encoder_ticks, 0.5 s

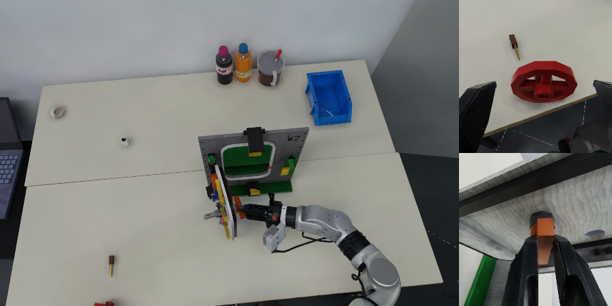R joints -62 -59 61 14 5 -44 15, 325 -15 184, 27 94 -20, 39 8 92, 11. L joints 59 76 -10 20 -92 -56 -54, 109 368 80, 86 -29 -43, -33 -95 0, 81. Camera 79 22 1017, 44 -2 -90, -8 -100 -2
1347,1379,2740,2208,2107,1550,2213,11,2722,2907,1940,2279,1003,1410,1435,81

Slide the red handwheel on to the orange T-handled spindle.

1347,1379,2740,2208,2107,1550,2213,0,2712,2898,1906,2306,1035,1421,1458,83
